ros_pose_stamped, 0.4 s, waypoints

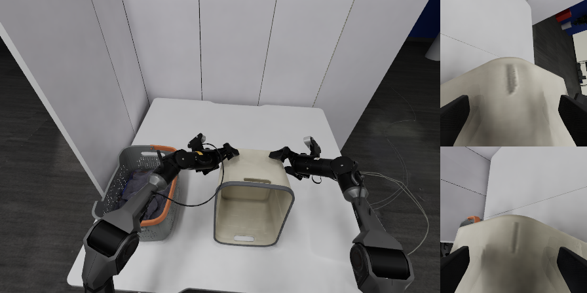R 494 -169 311, 52 67 -53, 4 -64 -76, 99. L 484 31 318, 57 -64 -52, -2 -64 77, 99. Camera -66 24 938, 70 3 -71, 8 -100 3
right_pose: {position: {x: 0.4940, y: -0.1693, z: 0.3115}, orientation: {x: -0.870, y: 0.097, z: -0.255, w: 0.411}}
right_gripper: {position: 0.0992}
left_pose: {position: {x: 0.4835, y: 0.0307, z: 0.3183}, orientation: {x: 0.864, y: 0.119, z: 0.274, w: 0.405}}
left_gripper: {position: 0.0991}

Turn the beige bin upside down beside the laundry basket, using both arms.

right_pose: {position: {x: 0.4977, y: -0.1667, z: 0.3169}, orientation: {x: -0.864, y: 0.096, z: -0.262, w: 0.420}}
right_gripper: {position: 0.0994}
left_pose: {position: {x: 0.4890, y: 0.0317, z: 0.3200}, orientation: {x: 0.859, y: 0.122, z: 0.282, w: 0.409}}
left_gripper: {position: 0.0998}
